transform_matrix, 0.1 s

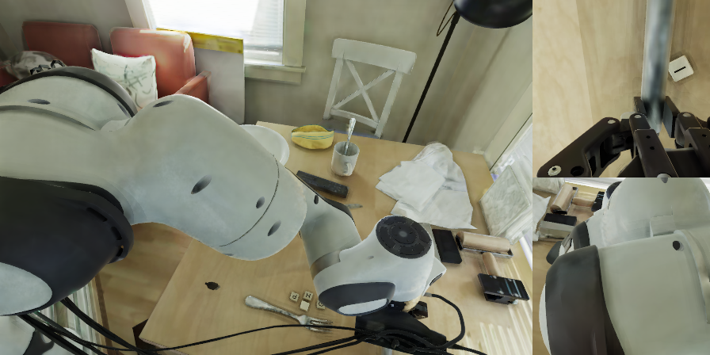R 661 -288 32, 22 -10 -97, -63 74 -22, 21. Camera 319 -344 683, 37 62 -70, 85 -52 -1
matrix: -0.742 -0.632 0.225 0.661 -0.662 0.743 -0.097 -0.288 -0.106 -0.220 -0.970 0.032; gripper: 0.021

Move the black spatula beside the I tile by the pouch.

matrix: -0.756 -0.608 0.243 0.665 -0.645 0.756 -0.115 -0.297 -0.114 -0.244 -0.963 0.034; gripper: 0.000
